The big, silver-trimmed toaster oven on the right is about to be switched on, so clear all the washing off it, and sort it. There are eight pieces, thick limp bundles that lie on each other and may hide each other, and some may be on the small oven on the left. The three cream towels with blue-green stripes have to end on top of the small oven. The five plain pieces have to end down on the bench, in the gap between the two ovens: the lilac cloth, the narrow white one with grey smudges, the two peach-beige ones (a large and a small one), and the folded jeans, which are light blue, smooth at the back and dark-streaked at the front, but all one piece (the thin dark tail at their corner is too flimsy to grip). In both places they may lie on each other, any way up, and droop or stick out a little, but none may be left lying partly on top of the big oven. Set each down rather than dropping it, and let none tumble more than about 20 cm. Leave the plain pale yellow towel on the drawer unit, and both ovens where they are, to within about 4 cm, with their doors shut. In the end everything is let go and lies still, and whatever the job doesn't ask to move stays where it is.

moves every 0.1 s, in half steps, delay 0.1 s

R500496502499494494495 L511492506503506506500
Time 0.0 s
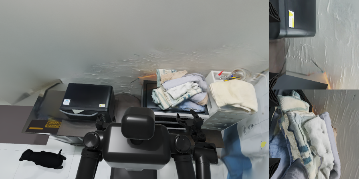C558 R595740356477527594597497524094e586716216 L457775362517526595598497483095e439728224

R501490506500490488495 L520486511504510511500
R502484510498484478492e563454511 L536474520509518517493e425510525
R500482512497478474493e576444515 L545466527512524520493e405514537
R500484510497474470491 L556464527512528522491
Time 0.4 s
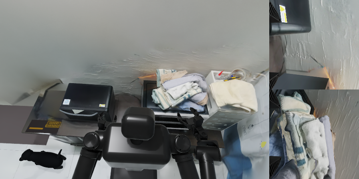C558 R594738358470531590592484535087e595711219 L463771365526524594595510471091e430730228

R502480512497476470494 L554460529512526524494
R502476514499476470491 L554460529512526524494
R502476514499476470494 L554458529512526524500
R504476513498476468492e554464529 L554458529512526524494
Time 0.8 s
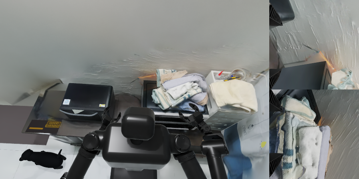C558 R594734360463539585581469550079e605706223 L472766370537523590586527457084e419735235

R504478513496476468494e552460531 L554456531514526522495
R502478512497474470491 L554456531514528522494
R504478513499474470493 L552458529514528524500
R504476513499476470491 L552456529515526526494
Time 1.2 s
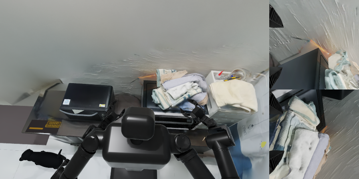C558 R595729362458549576562454564071e616700230 L483759375550524583570545445079e410743249

R502476514499476470494 L554456529514526524500
R503476516499476470492 L556454529514528524494
R503476516499476470494 L552456529514526524500
R502476514499476470491 L552454529516526524494
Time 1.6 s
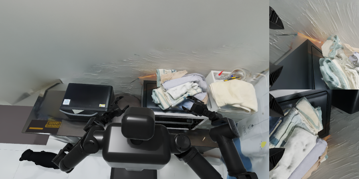C558 R595725365457560568538444574062e624697238 L494752381561528574549561437073e403750271

R502474514499476470494 L554454529514526524500
R501474516499474470491 L552458531514526524494e502510628
R501476516499474472494 L552456531516528524500e509502622
R502476514497476472500 L550458532514526524494
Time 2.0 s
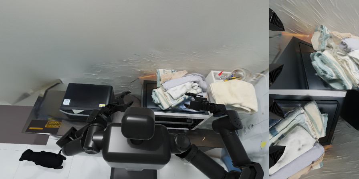C558 R595721368460570559510440579053e631694248 L504745386569533564525573436067e401752296

R502476514497476470500 L550456532515526526500
R501474516499474470500 L550458532515526526494
R501474516499474472500 L550456532516526524500
R503474516499476472500 L550458532514526524494
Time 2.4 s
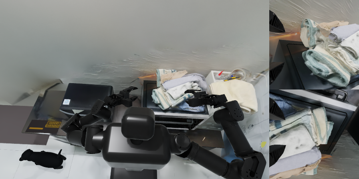C558 R596716370467581549479443580051e638692261 L516737392574542552495581441060e405748322

R503476516499476472500 L550460532514524524500
R500480512500480478500 L551458534514524524494
R500482510499484482500 L550460532515526526500
R499490506500492490500 L548460532514526524494
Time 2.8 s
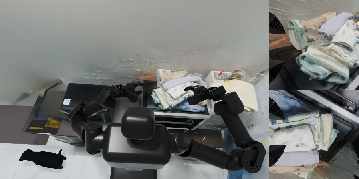C558 R597712372474586544460449576051e641691270 L525731397575551543473582450055e412741338

R497496505 L548460532512526524500
L548462532512524524500
L548460532514524524500
L548462532513524526500
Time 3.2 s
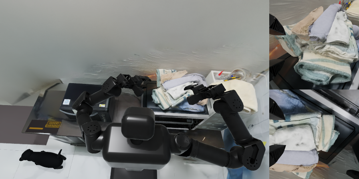C558 R596711373476587544457450575051e641691273 L535723402572560534450579465051e422730353

L544464531510522525500
L528476521507514515500
L524482518506512511500
L523484514506514513500
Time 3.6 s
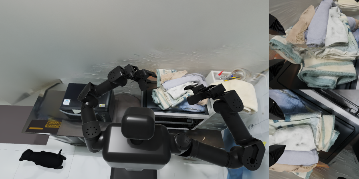C558 R596711373476587544457450575051e641691273 L543718407567568528435573478051e432718362

L523480514506512511500
L519484513506508509500
L512492508503506506500
L509492506503504506500
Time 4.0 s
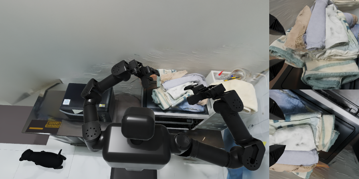C558 R596711373476587544457450575051e641691272 L547715409565572525429569486051e439712365

L509494506501504506500
L511492504503506506500
L507494507503504506500
L507494505503504506500
